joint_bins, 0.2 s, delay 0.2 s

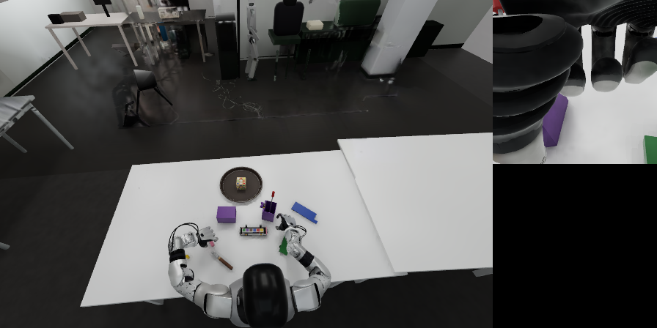R joints -18 -41 33 -20 -22 59 16, 349 -130 54, 18 48 -86, -96 27 -6, 44, tips -10 -73 133, -10 -131 132, 4 -79 86, 19 -84 84, 33 -87 74. L joints -31 57 -21 37 67 -73 1, 276 223 37, -4 4 -100, 50 -87 -5, 37, tips -14 72 136, -15 122 135, -1 79 85, 14 83 83, 28 83 77. Camera -73 42 1062, 64 -2 -77, -6 -100 -2

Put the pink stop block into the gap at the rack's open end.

128 128 128 128 128 128 128 143 128 128 128 128 128 128 128 128 128 128 128 128 128 128 128 129 128 128 128 129 129 129 121 128 128 128 128 128 128 128 128 128 128 128 128 128 128 128
